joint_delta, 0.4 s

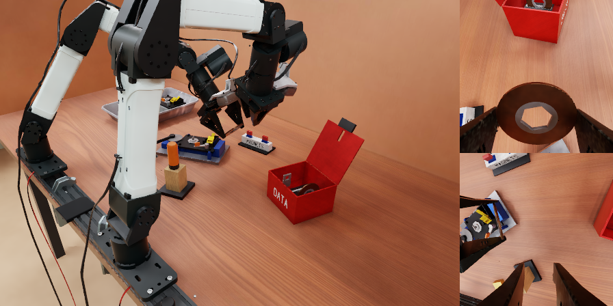R joints -1 102 92 -70 -19 8, 370 -204 199, 19 31 -93, -11 -94 -34, 27. L joints -31 125 96 -31 37 55, 402 -98 121, 6 -72 -69, -99 4 -12, 63. Camera -183 -695 521, 60 62 -50, 72 -70 0

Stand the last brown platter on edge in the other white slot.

R500500500500500500499 L483538461654641456459
